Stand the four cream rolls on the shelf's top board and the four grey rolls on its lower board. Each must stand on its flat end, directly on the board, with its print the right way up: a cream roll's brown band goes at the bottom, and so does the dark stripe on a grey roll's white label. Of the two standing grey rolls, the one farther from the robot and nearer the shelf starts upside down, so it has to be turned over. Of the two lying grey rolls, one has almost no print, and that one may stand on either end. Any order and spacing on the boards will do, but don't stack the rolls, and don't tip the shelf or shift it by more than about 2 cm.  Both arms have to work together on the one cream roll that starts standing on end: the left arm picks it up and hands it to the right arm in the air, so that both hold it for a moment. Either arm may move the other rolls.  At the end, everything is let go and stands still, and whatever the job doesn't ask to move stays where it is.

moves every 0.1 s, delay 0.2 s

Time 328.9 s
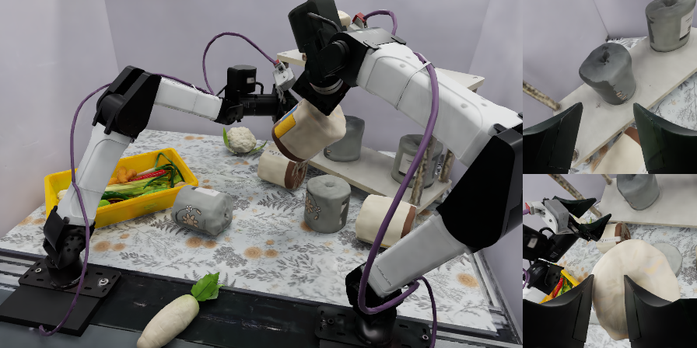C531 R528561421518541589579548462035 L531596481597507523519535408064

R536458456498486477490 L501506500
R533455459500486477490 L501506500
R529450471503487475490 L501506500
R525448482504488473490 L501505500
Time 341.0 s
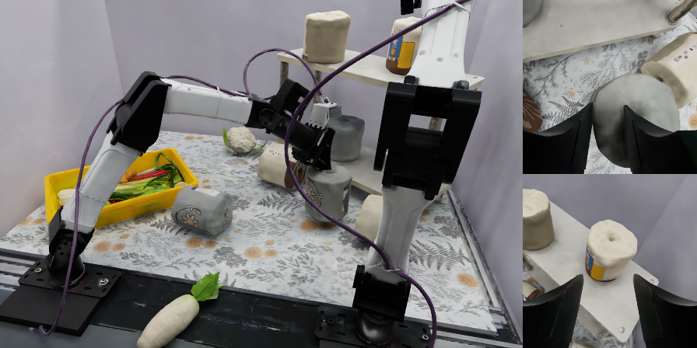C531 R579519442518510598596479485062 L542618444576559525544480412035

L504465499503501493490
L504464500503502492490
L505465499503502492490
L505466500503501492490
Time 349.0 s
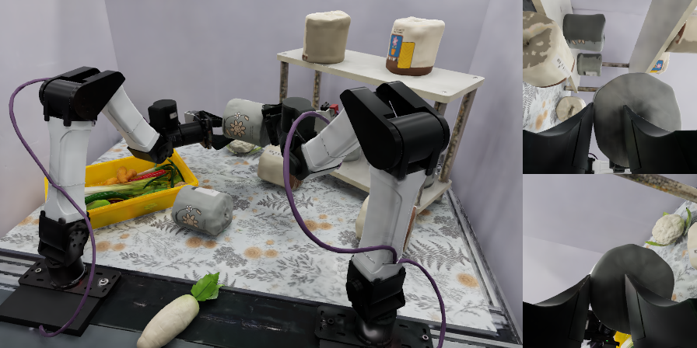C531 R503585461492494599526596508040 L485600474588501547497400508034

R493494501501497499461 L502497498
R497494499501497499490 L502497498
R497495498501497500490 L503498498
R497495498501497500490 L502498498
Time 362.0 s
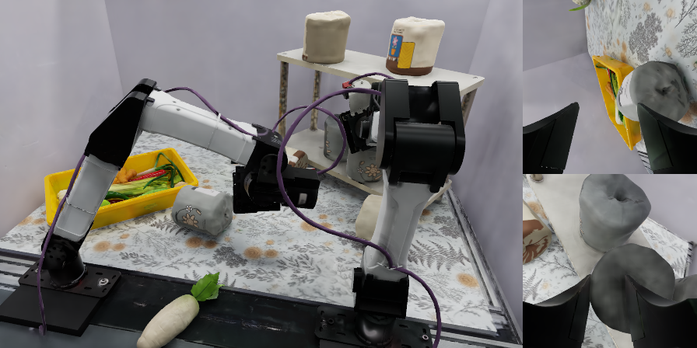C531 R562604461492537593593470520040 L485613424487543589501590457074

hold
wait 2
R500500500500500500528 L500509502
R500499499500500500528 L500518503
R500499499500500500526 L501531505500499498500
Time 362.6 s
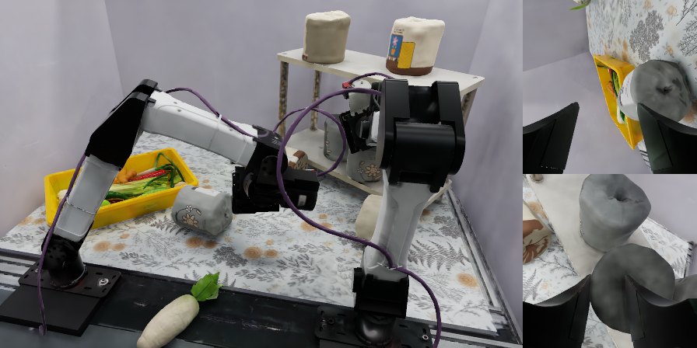C531 R562604461492537593593470520040 L484613424487542590500590457074

R499503497 L504538506500499496500
R499507495497500501500 L506539507500498495500
R499507495497500501500 L505536509500498495500
R499503494499500501500 L501524510500498495500
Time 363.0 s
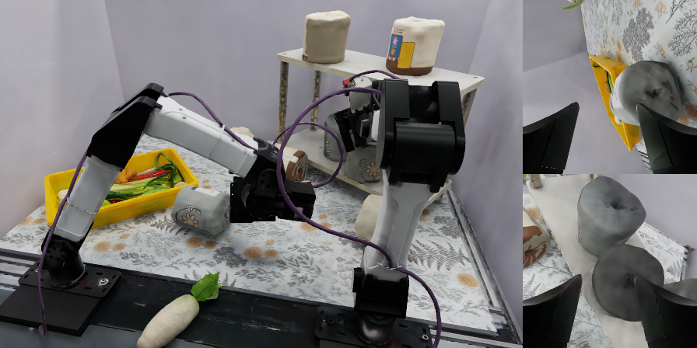C531 R562602463492534594593469519066 L483620424486542590497590457074

R500499494501500502500 L496514510500499495500
R500495493503500502500 L493506510500499495500
R501492491505500503500 L491501510500499495500
R501493488505500503500 L494494511500499493500
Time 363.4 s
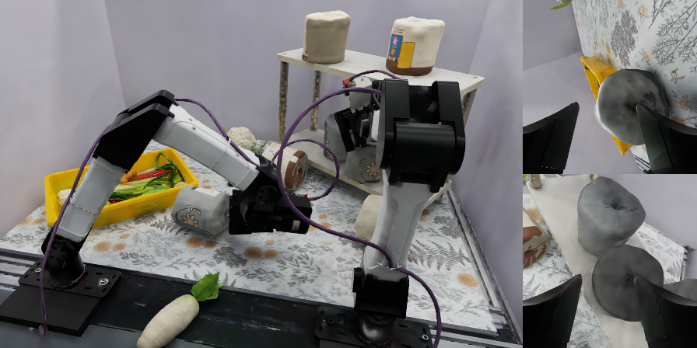C531 R562602463492533594593468519066 L481629426484542589497590457074

R502498484504500504500 L496490512501500491500
R504505475500500504500 L498489513501500491500
R508509467498500504500 L498490513501500492500
R509513460496501503508 L498491512501500493500
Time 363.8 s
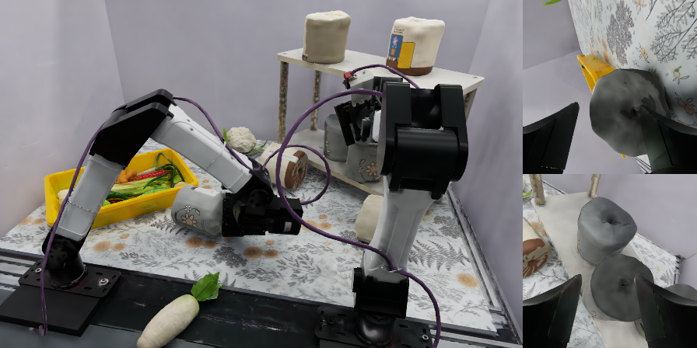C531 R561595462491525596593467517066 L477632428483543589496590456074

R506518456494500502508 L497492511501500494500
R498529458488499501505 L499490508501500494460
R493538460482499499500 L502489507501500493460
R489545465478499497500 L503489506501499493460
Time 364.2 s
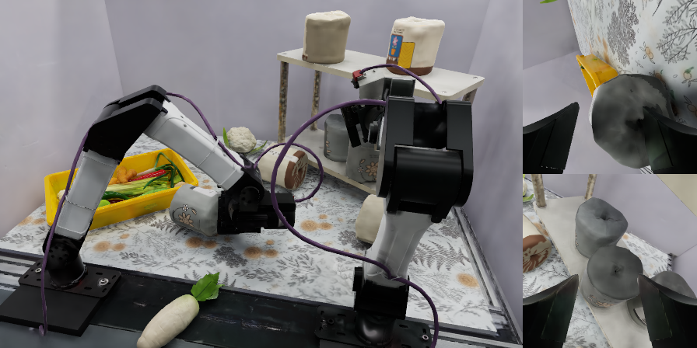C531 R563591453492520598593466515074 L474632430484543589497590456068

R487550467474500495500 L504489505501499493460
R486552470471500492500 L504490505500499492462
R487549472470501490500 L504490504500499492463
R493539475470502488500 L504491504500499492463
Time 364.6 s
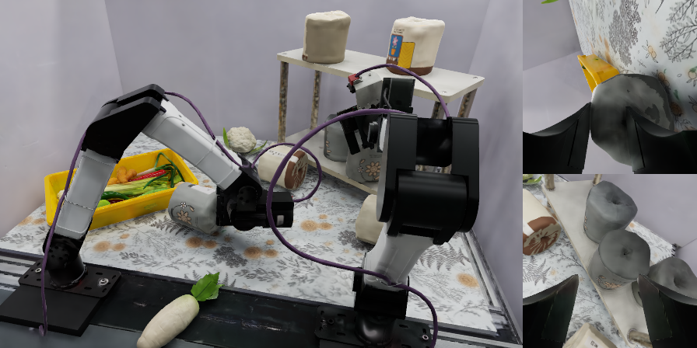C531 R561593446491528596592465519074 L474632431484542589495590457039

R497529478471503486500 L503494502500499495463
R500527479470503485500 L502490500
R502531478468503484500 L500485499
R504532476466503483500 L500472499
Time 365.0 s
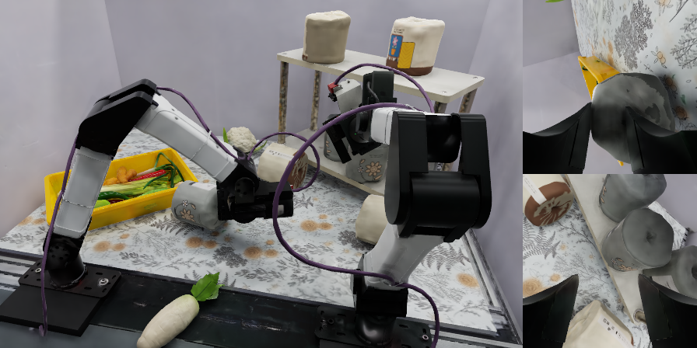C531 R555599441494550586587461529074 L475629432486542589503590458037

R505529475466503483500 L501461499
R507526475466503482500 L500456499
R508524475466502482500 L498458499
R509523475466502481500 L495472499500500503490
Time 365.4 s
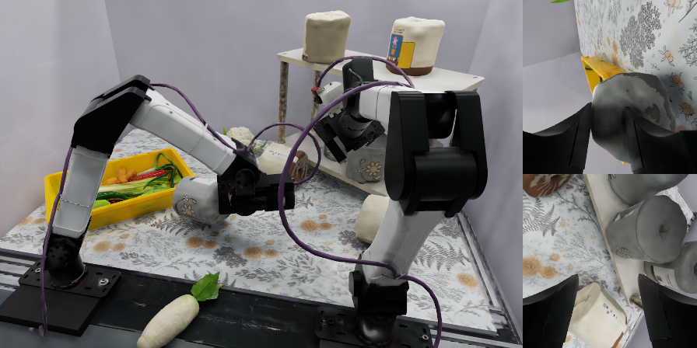C531 R553602440503569572582456538074 L476623432487543589504590457037

R510523474466501481500 L494485499499500505490
R510522473466500481500 L495493499499500505490
R511521472466500481500 L497495499500500504490
R512520473466500481500 L498495500500500503490
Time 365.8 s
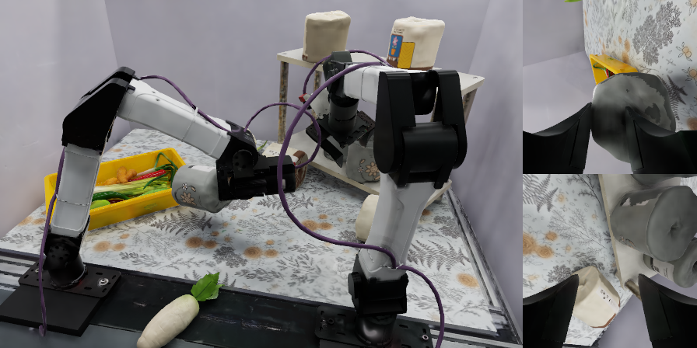C531 R552604440515582555575455548074 L476616432488543589506590457037

R512519473466500481500 L498495500
R513520472466499481500 L499495500
R514519472466499481500 L500496500
R515520471467498482500 L500498500
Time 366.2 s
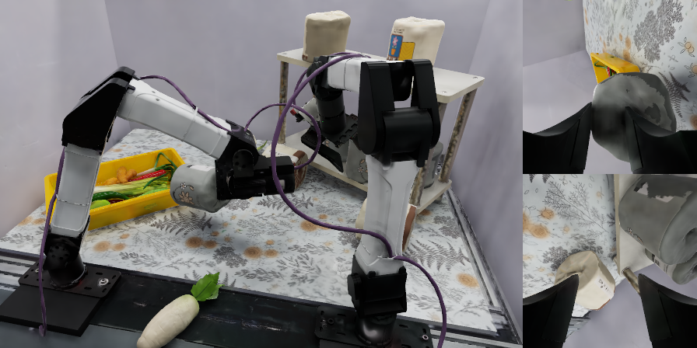C531 R552607439527590535568457559074 L475615432487543589504590457036

R516519471468498483500
R516518470472498486500
R516516471476499488500
R514509474482499491500
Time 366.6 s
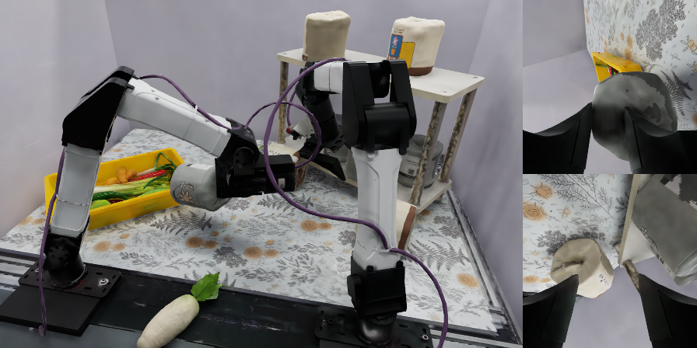C531 R554613438538591515562463569074 L475614432486543589503590457035

R512505477486499493500
R511503478487499494500
R510503479487499494500
R510503479487499494500
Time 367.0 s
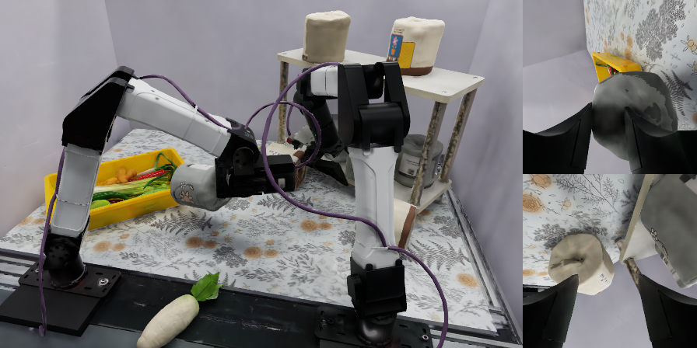C531 R555615437541591510561465571074 L475614432486543589503590457035

R510503479487499494500
R509503480488499495500
R507504483490500496500
R505503486493500498500
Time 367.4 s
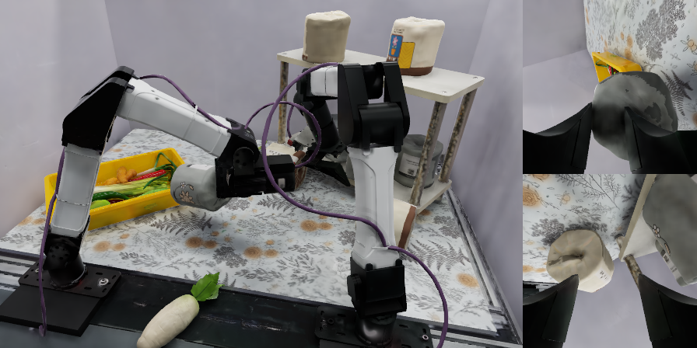C531 R556615435543590507559466573074 L475614432486543589503590457035

R503503490495500499500
R502502494497500499500
R501501498
hold
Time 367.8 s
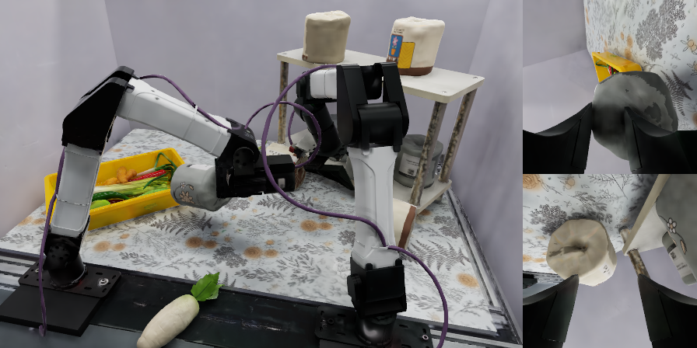C531 R557616432546589501558470576074 L475614432486543589503590457035

hold
hold
hold
hold
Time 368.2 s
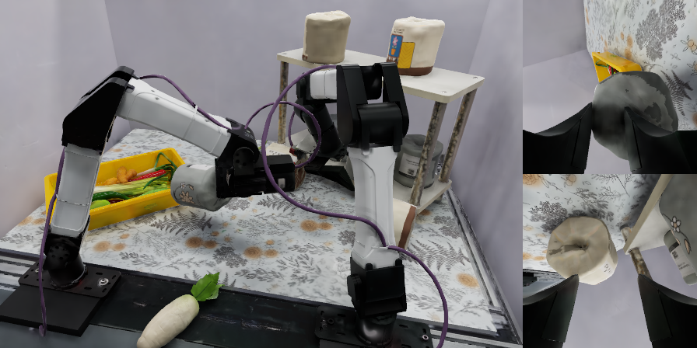C531 R557616431546589500558470576074 L475614432486543589503590457035

L498490501498499500490
L497480502495499499490
L494465504491497494490
L490453506486495490490
L486446507484493484490
L484444506483493480490
L484451504484494479490
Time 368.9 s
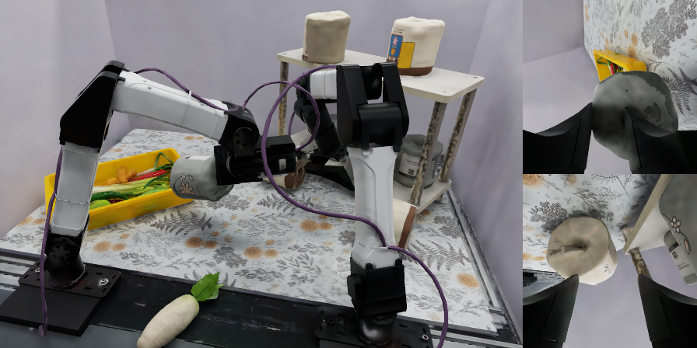C531 R557616431546589500558470576074 L474606434485549586510587452035

L487459502485494478490
R500509500 L492466503488495476490
R500519500 L496468503490495474490
R500530500 L500469505493495472490
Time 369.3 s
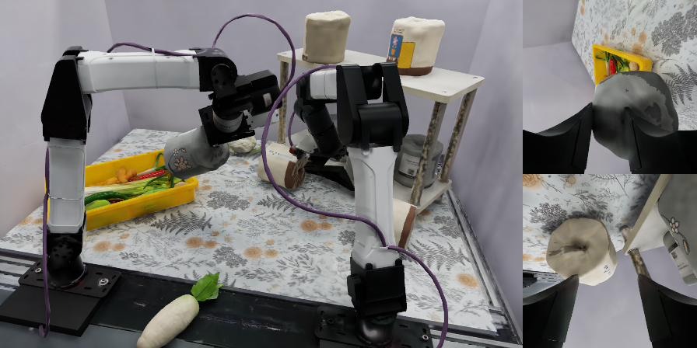C531 R557616432546589500558470576074 L470589438489560580531578446034

R500536502501499501500 L505466506495494470490
R500535505 L510466509497494468490
R501532506503499502500 L513466511498494467490
R504521506503499502500 L516467513500494467490
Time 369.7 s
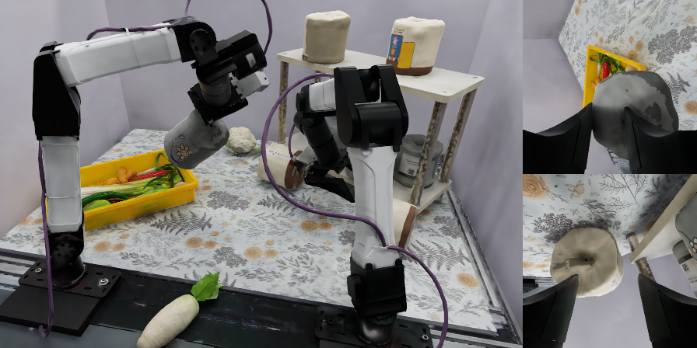C531 R558625430547589498558471576074 L468580441497564577551567447034

R508512503503499502500 L521465516501495465490
R512505501 L527464519504495463490
R515502498 L531463522505495462490
R514499498 L535463525506494462490
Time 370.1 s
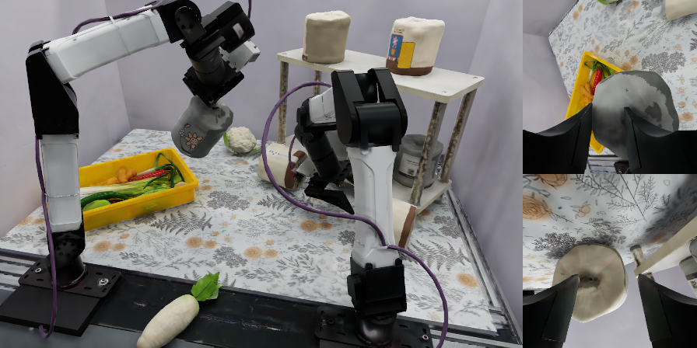C531 R559632429546589499557471577074 L469573446503563577569554453034

R513497499503499501500 L539462528507495461490
R511495501504499501500 L546467534508494461490
R510495503505499501500 L552475539507495462490
R510493502505499501500 L561484546507495463490
